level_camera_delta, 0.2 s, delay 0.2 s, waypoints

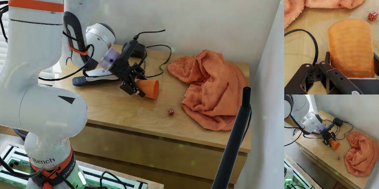R 15 850 875, 75 62 -25, -32 0 -95, 68. Camera 876, 0 71 71, 100 0 0

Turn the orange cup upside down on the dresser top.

R500458498523522494482
